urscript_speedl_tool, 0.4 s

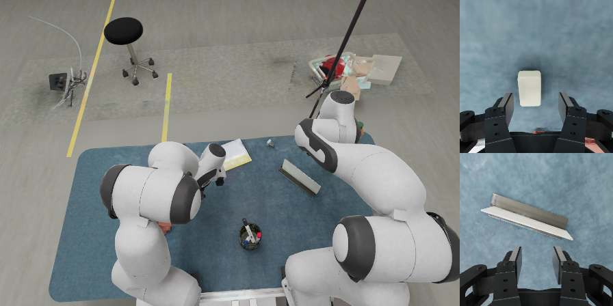R 316 937 560, 0 100 0, 91 0 -42, 32. L -183 1150 493, -37 92 -11, 26 -1 -97, 46. Camera 1192, -2 85 52, 100 2 0

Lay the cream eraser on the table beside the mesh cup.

speedl(in_tool([0.000, 0.000, 0.000, 0.00, 0.00, 0.00]), a=5) # right
rq_move(157) # right
speedl(in_tool([-0.002, 0.000, 0.004, 0.00, 0.00, 0.00]), a=5) # left
rq_move(115) # left
